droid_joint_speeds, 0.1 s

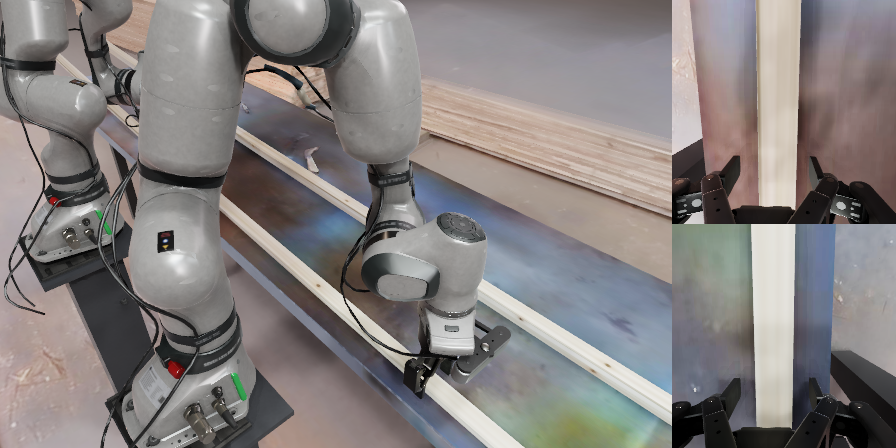R joints -28 16 -8 -156 13 171 42, 303 -547 14, 0 -1 -100, -100 2 0, 74. L joints 34 15 1 -155 -1 170 -54, 325 531 18, 0 1 -100, 100 -3 0, 74. Camera -179 -835 756, 53 61 -59, 75 -66 0

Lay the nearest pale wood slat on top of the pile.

[0.00, 0.00, 0.00, 0.00, 0.00, 0.00, 0.00, 0.17, -0.02, 0.00, 0.01, 0.00, -0.03, 0.00, 0.02, 0.17]
